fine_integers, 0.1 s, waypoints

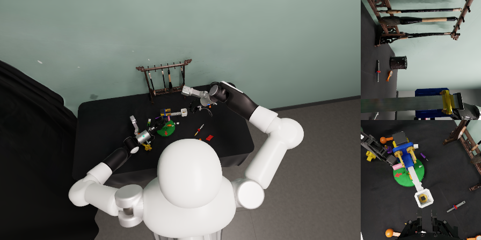R 513 -71 267, 21 54 -82, 94 -34 2, 16. L 479 83 195, 56 -83 -1, 0 -2 100, 21. Camera -40 21 1267, 43 -2 -90, -10 -99 -2
51340,-7067,26662,-22128,-15690,-7221,1611,47904,8342,19525,15370,4549,4705,2053

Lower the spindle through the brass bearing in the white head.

52839,-12239,21662,-25031,-11822,-8476,1588,45213,11623,19525,15390,4489,4622,2096
